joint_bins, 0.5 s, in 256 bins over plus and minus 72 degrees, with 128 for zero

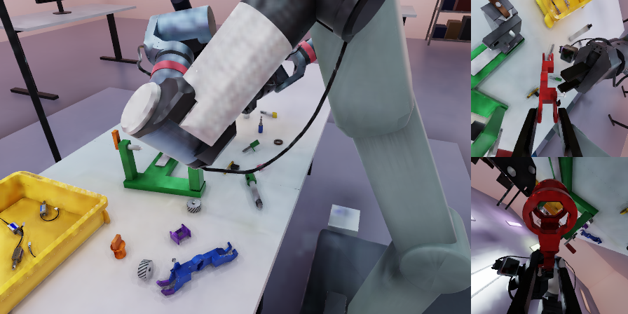R joints -14 -55 36 -103 -159 37 -84, 263 -73 189, 31 95 -8, -71 17 -69, 32. L joints -49 39 -35 -125 61 85 53, 258 -9 209, -1 -53 -85, -57 -69 44, 28. Camera -87 676 538, 33 -77 -54, -92 -39 -1

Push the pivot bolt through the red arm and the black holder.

132 124 125 125 128 127 127 183 128 129 128 129 127 127 132 0
